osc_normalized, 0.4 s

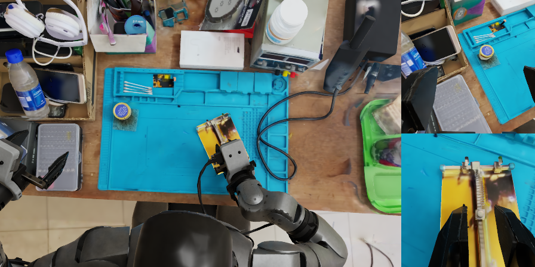R 206 -58 35, 67 36 -66, 47 -88 0, 25. L 160 281 217, 73 -32 -60, -36 -93 5, 80. Camera 152 15 853, 9 -2 -100, 10 -99 3

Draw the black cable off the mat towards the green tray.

[-0.042, -0.277, 0.036, -0.021, 0.038, 0.059, 0.36, 0.000, 0.000, 0.000, 0.000, 0.000, 0.000, -1.00]
